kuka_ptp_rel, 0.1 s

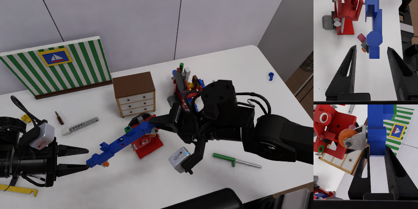R joints 43 88 -61 -1 12 -100, 274 -27 217, 48 75 -45, 21 40 89, 19. L joints -5 99 -71 57 -63 70, 249 161 161, -5 -89 -45, -95 -9 28, 40. Camera 58 25 663, 51 -13 -85, -26 -97 0

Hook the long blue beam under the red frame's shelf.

R: GRIP(0.0)
L: PTP_REL {A1 -0.36, A2 -0.13, A3 0.44, A4 -0.85, A5 0.04, A6 -0.53}
L: GRIP(39.4)
